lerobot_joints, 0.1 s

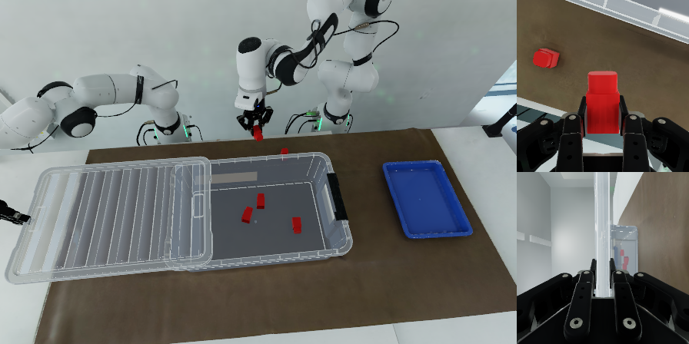R joints -51 61 -14 -53 84 52 -29, 551 -768 183, 34 94 0, -1 0 -100, 18. L joints -31 -15 -32 -125 -1 114 -77, 261 -7 198, 10 4 -99, 31 -95 0, 32. Camera 978 -64 1036, -53 5 -84, 9 100 0
{"right_j1.pos": -50.9, "right_j2.pos": 61.2, "right_j3.pos": -13.8, "right_j4.pos": -52.7, "right_j5.pos": 83.8, "right_j6.pos": 51.6, "right_j7.pos": -29.4, "right_grip.pos": 20, "left_j1.pos": -31.0, "left_j2.pos": -14.8, "left_j3.pos": -31.8, "left_j4.pos": -125.0, "left_j5.pos": -1.0, "left_j6.pos": 114.2, "left_j7.pos": -76.6, "left_grip.pos": 36}

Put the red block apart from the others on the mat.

{"right_j1.pos": -50.9, "right_j2.pos": 61.2, "right_j3.pos": -13.8, "right_j4.pos": -52.7, "right_j5.pos": 83.8, "right_j6.pos": 51.6, "right_j7.pos": -29.4, "right_grip.pos": 1, "left_j1.pos": -30.5, "left_j2.pos": -13.6, "left_j3.pos": -33.2, "left_j4.pos": -136.1, "left_j5.pos": 0.4, "left_j6.pos": 126.5, "left_j7.pos": -79.7, "left_grip.pos": 0}
